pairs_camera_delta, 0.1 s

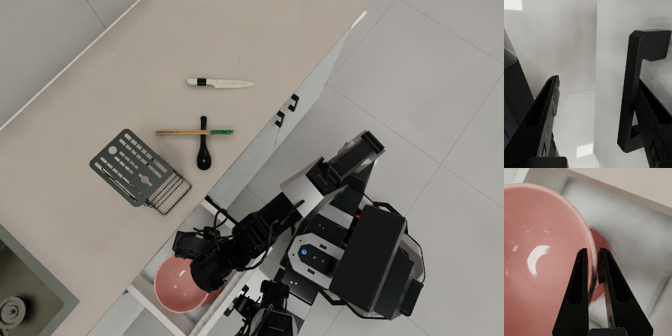R -160 220 746, -72 20 66, 17 -87 46, 7. L -28 418 877, -42 20 88, -73 -66 -20, 61. Camera 802, 0 -23 -97

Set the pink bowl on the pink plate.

R: position x=-8 y=+25 z=+53 rotation rx=+1.7 ry=-0.5 rz=-1.0 grip=-7 | L: position x=+0 y=+0 z=+0 rotation rx=+0.1 ry=+0.0 rz=+0.0 grip=-1
